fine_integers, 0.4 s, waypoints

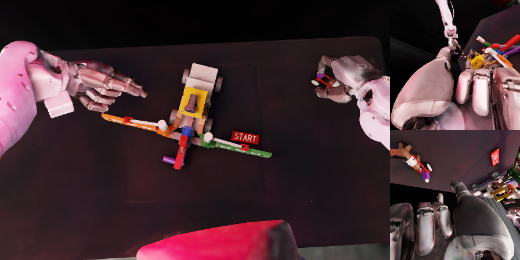R 501 -332 126, 19 15 -97, -94 30 -13, 37, tips -54 -65 200, -50 -111 201, -28 -75 101, -8 -76 93, 11 -84 84. L 474 120 251, -55 -84 -3, 23 -11 -97, 47, tips -52 67 197, -51 125 197, -28 79 97, -7 80 91, 12 87 82. Camera 240 24 946, 20 -2 -98, -11 -99 0
50072,-33152,12588,-17215,23295,185,3667,-5398,-6539,20009,-4958,-11119,20052,-2823,-7464,10095,-831,-7571,9257,1129,-8386,8371,47422,11964,25103,-8547,-19283,20150,4695,-5245,6712,19744,-5059,12468,19678,-2764,7876,9660,-690,8022,9070,1244,8668,8217

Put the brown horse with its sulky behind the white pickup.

50796,-40183,8650,-12773,28528,-233,3900,-5398,-6543,20009,-4949,-11096,20046,-2824,-7465,10094,-831,-7572,9257,1128,-8387,8371,47418,11955,25107,-8548,-19280,20150,4932,-5236,6744,19740,-5036,12407,19669,-2776,7893,9638,-685,8015,9079,1243,8669,8216
